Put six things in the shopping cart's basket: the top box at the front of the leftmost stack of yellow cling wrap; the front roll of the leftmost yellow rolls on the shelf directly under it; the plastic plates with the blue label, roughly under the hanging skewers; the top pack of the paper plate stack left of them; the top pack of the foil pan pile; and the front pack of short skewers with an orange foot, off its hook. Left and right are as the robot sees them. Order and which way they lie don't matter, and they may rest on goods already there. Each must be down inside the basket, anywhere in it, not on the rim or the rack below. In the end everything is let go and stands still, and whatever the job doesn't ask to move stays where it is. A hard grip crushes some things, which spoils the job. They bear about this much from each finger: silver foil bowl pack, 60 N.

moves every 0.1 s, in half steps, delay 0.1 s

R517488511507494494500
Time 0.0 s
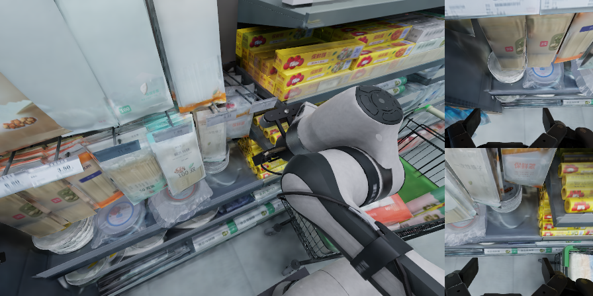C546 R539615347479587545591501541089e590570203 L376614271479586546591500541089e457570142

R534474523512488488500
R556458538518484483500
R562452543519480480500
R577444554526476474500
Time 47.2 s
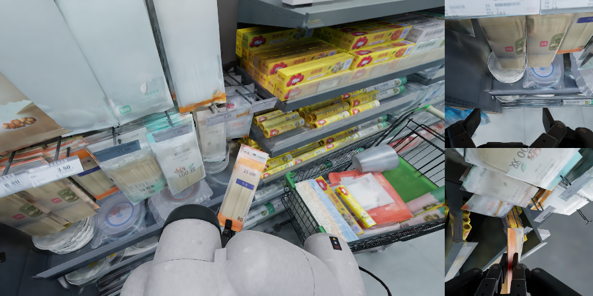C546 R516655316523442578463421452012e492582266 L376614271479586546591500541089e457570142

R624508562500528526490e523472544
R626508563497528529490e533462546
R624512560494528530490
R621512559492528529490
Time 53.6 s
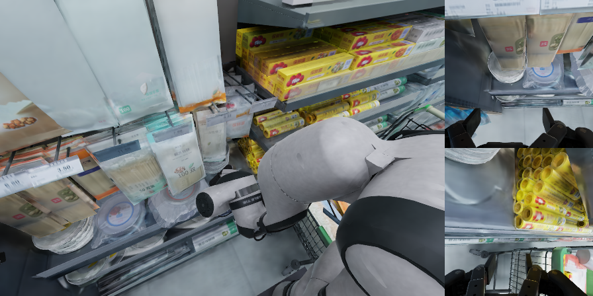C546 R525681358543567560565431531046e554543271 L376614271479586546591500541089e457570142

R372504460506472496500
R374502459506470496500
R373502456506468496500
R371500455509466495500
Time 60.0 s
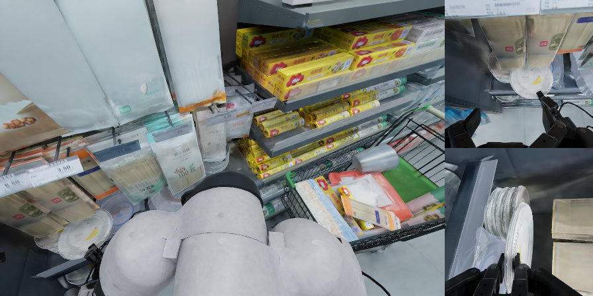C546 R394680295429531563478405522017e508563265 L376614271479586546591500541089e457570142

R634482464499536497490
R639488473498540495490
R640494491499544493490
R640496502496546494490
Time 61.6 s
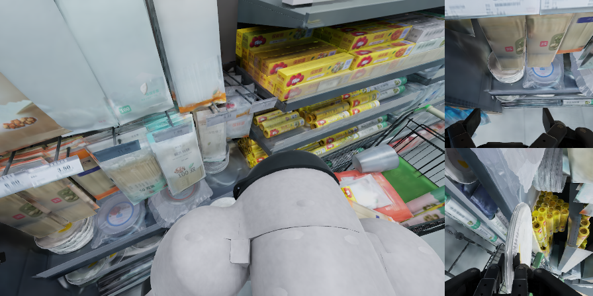C546 R504683317554541574510410543017e527550266 L376614271479586546591500541089e457570142

R629490543501540498490
R630488541501540498490
R628484540503538499490
R628482540503536499490
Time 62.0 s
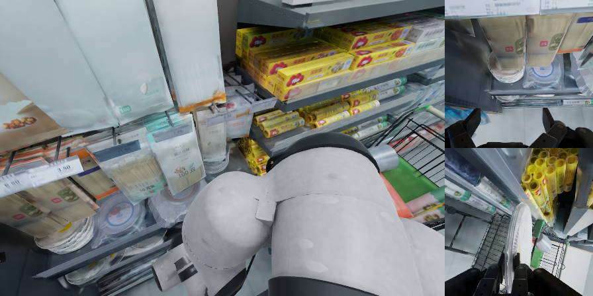C546 R531680326574539554520409537016e534547271 L376614271479586546591500541089e457570142

R627478538504534500490
R630476536504532500490
R629476538504530500490
R629476538504530502490
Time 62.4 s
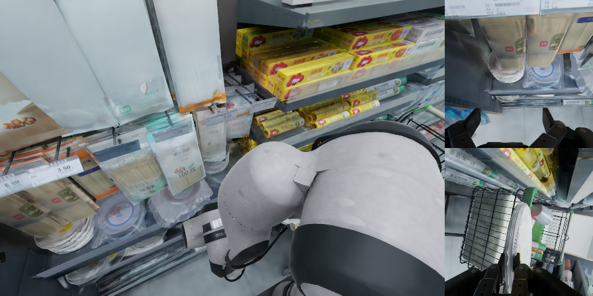C546 R558675333586537535528408528016e544545274 L376614271479586546591500541089e457570142

R628480540506528502490
R628484542506526502490
R629492545505520504490
R627496548504518506490
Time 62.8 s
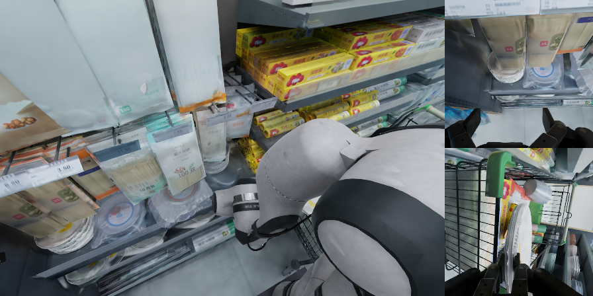C546 R585672341591537518534408519016e554543276 L376614271479586546591500541089e457570142

R625502554504512506490
R624508556504508506490
R617526562502496510490
R616536565504490512490
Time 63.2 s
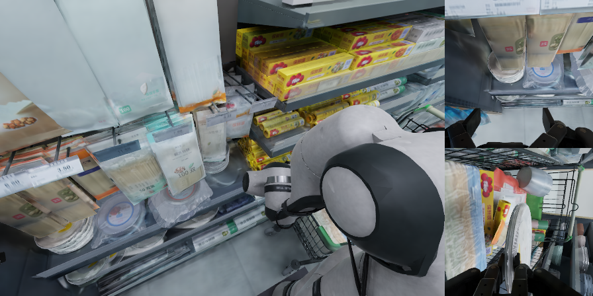C546 R611674352590541513540409514016e560544281 L376614271479586546591500541089e457570142

R609550571502480516490
R604560573502472516490
R592566571504470517490
R589562563505474515490
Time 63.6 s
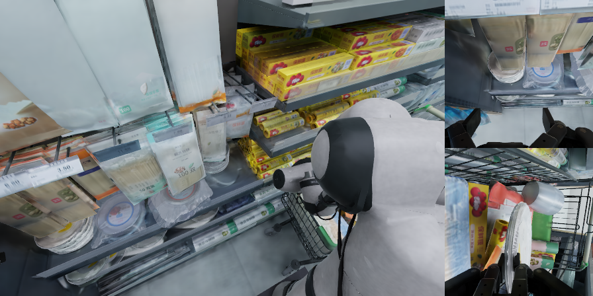C546 R632685366581551528547414520016e562549293 L376614271479586546591500541089e457570142

R567564552502482510490
R551570539501490507490
R526568521499496508490e514546566
R514556514497498512490e524534542
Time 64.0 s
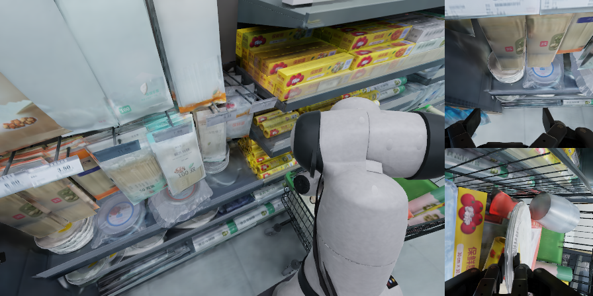C546 R643698374576555535550417524016e563558309 L376614271479586546591500541089e457570142

R510538502493500517517
R503534497492500518517
R499536497492500518534
R500530500494500515526
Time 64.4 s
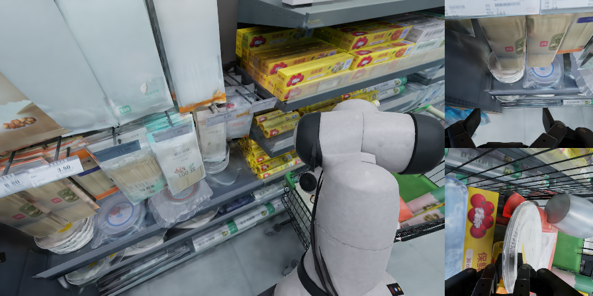C546 R645705374569565532559424528032e567562314 L376614271479586546591500541089e457570142

R498516499496500509518
R500506500498500504509
R497502497
R497502497
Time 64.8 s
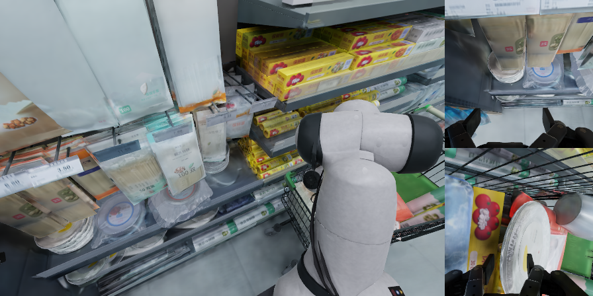C546 R644707374566568531562427529050e568563316 L376614271479586546591500541089e457570142

hold
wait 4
R480500490498498506500
R462500482494498510500
R457486478493500512500
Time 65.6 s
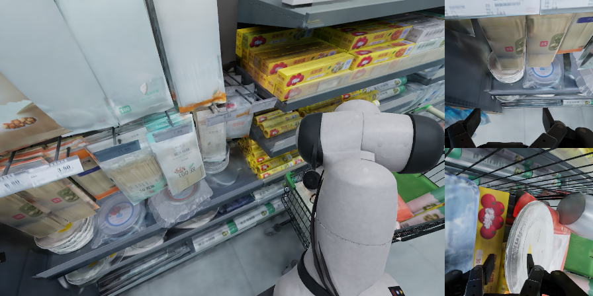C546 R640708372563572530564430531050e568562313 L376614271479586546591500541089e457570142

R464472483493502512500
R469444485494500510500
R474420489494498510500
R449404487492494503500
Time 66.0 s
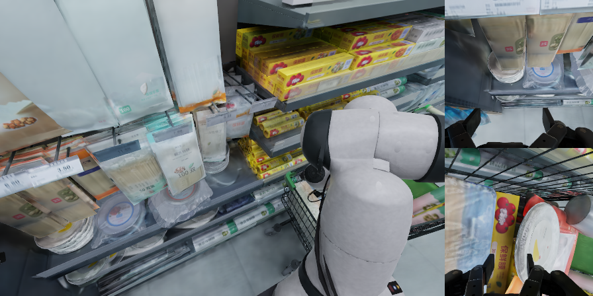C546 R634698370557577528569437534050e568554301 L376614271479586546591500541089e457570142

R421402482488492497500
R394412478486488492500
R391416476484484491500
R388430482483474495500
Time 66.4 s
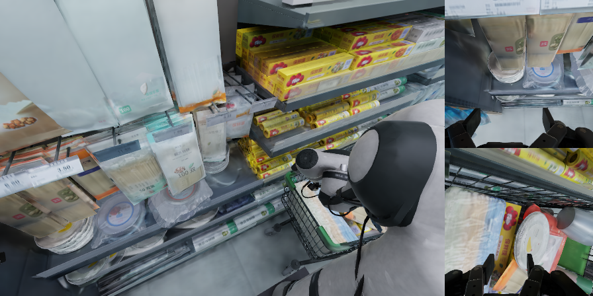C546 R615678368557578527563437546050e573544274 L376614271479586546591500541089e457570142

R378444482477468497500
R368462484476462501500e519502434
R370468485476460501500e513504453
R365478485475456503500
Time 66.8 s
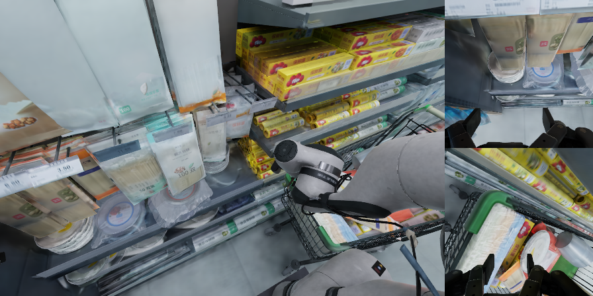C546 R588669365549582530546446571050e580543256 L376614271479586546591500541089e457570142

R366482484472452504500
R365488481472450504500
R367492477475450503500
R365498470478448502500
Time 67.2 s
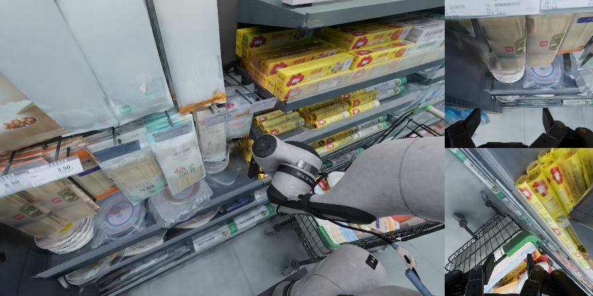C546 R559666362536588531516461591050e583544254 L376614271479586546591500541089e457570142

R367502466478448502500
R372506460479448498500
R371508457481446499500
R370512453484446498500
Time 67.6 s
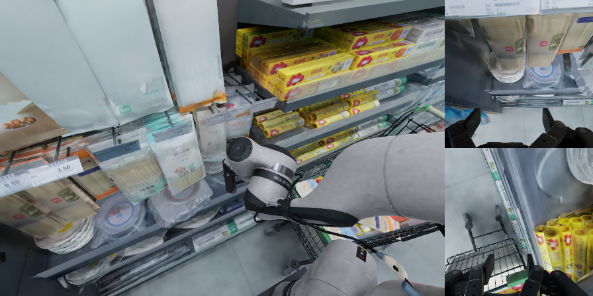C546 R532667353525592531477475594050e582544258 L376614271479586546591500541089e457570142

R373514452484446498500
R374518448486446496500
R373520445486444496500
R376522444488444497500
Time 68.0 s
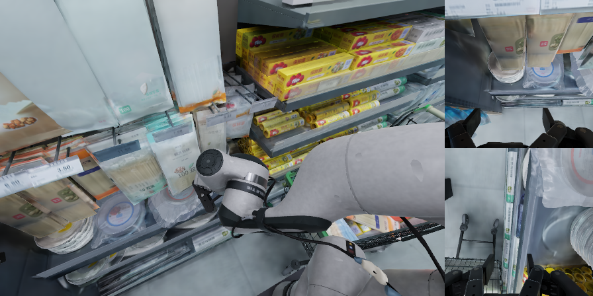C546 R505670342514594530440484578050e575542264 L376614271479586546591500541089e457570142

R378522445488446497500
R376522444491448496500
R375524446493450497500
R372524449494454498500
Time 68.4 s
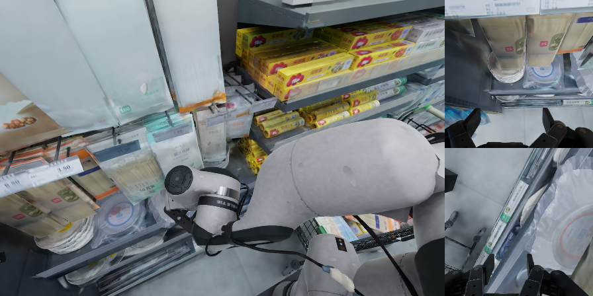C546 R479674330505596528414490549050e561542268 L376614271479586546591500541089e457570142

R372526454494458500500
R370528459497462501500
R369528461499464502500
R369530465504470502500
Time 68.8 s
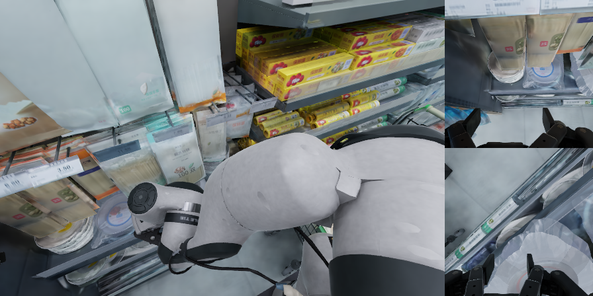C546 R453680321496596526403490522050e542545269 L376614271479586546591500541089e457570142

R368530469505474504500
R365530475507480505500
R367532477508484508500
R363532486511490509506
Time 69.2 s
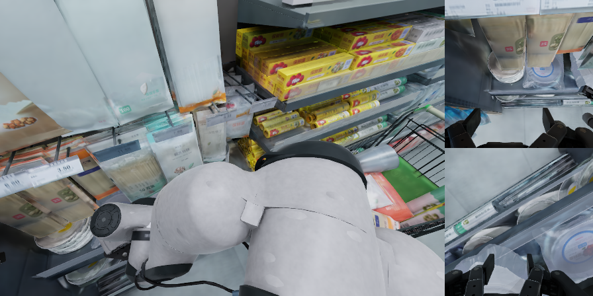C546 R426686315488595530401486505050e522553267 L376614271479586546591500541089e457570142

R362534488515496511506
R362536493517498511506e410572493
R362532493516500513500e415578491
R374530496514500512500
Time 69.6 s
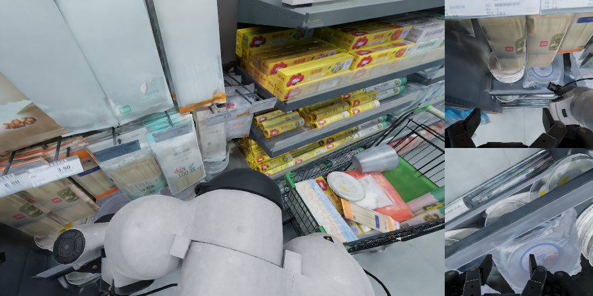C546 R398692312479590539403477501057e505566265 L376614271479586546591500541089e457570142

R385528496515500511500
R414520494512500507500
R440514499509500504500
R474504505
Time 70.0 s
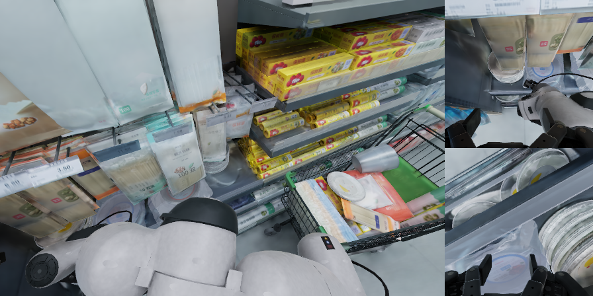C546 R379697310474585545404471498057e494578262 L376614271479586546591500541089e457570142

R492500503
hold
hold
R497510501494496500500
R492520503488492497500
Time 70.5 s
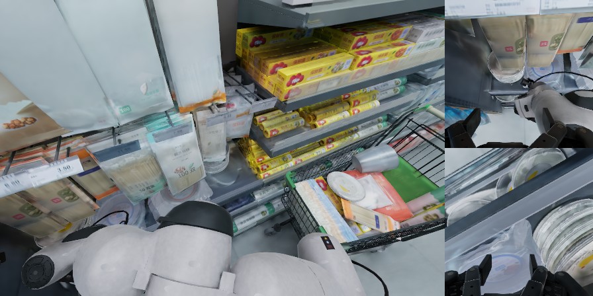C546 R378697311473585545404471498057e493581264 L376614271479586546591500541089e457570142

R482536512480486496494
R474544515476482495494
R473550513480486496494
R476550512488490497500
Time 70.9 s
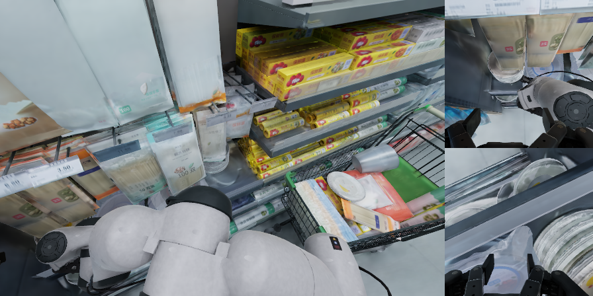C546 R375705314472591530404473492051e491586273 L376614271479586546591500541089e457570142

R481544505496496498500
R483538504
R491518505500500500460
R497506503500500500460
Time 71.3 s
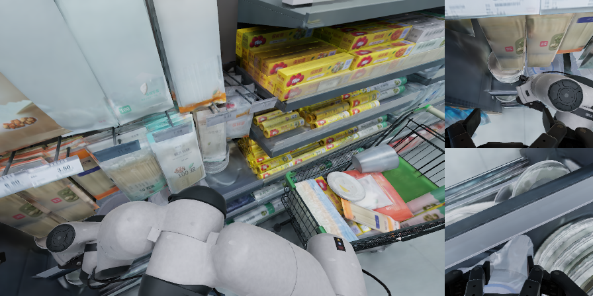C546 R372713315472592528404474491047e489592277 L376614271479586546591500541089e457570142

R500498500498500499460
R500502500498500499462
R500502500500498500472
R500502500500498500476
